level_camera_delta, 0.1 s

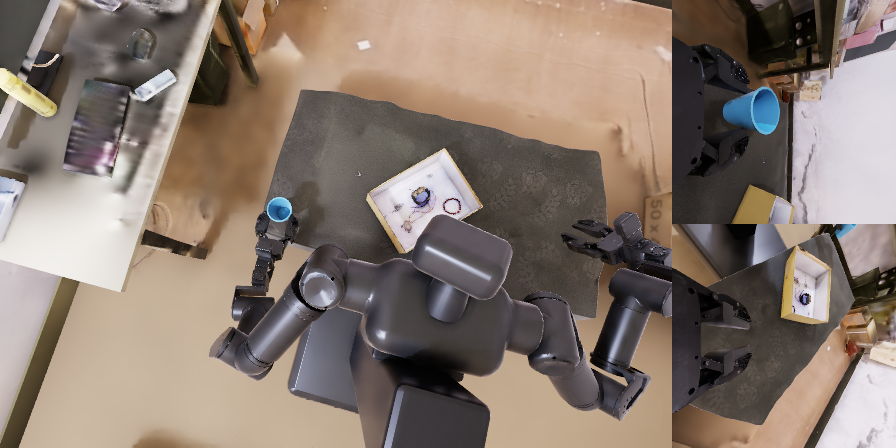R 701 1142 162, -33 83 45, 81 0 59, 34. L -185 1284 242, 18 32 93, 98 0 -20, 63. Camera 1403, 0 99 16, 100 0 0

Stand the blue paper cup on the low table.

R500500500500500500501 L519542508500506500496
